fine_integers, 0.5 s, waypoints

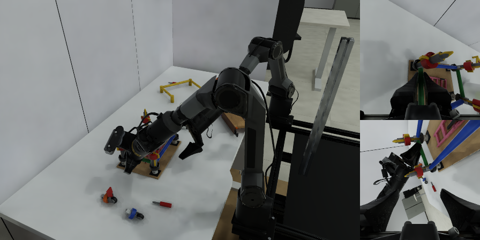R 252 234 115, 40 84 -36, -34 -23 -91, 99. L 393 282 58, 57 -36 -74, 4 -88 47, 12. Camera -31 842 643, 34 -77 -55, -91 -41 0
25169,23367,11506,-18391,6206,-1537,9894,39262,28184,5850,25616,2517,7898,1169

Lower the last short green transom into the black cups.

25171,23368,11511,-18390,6205,-1538,9980,39380,30327,6556,25578,2409,8213,0
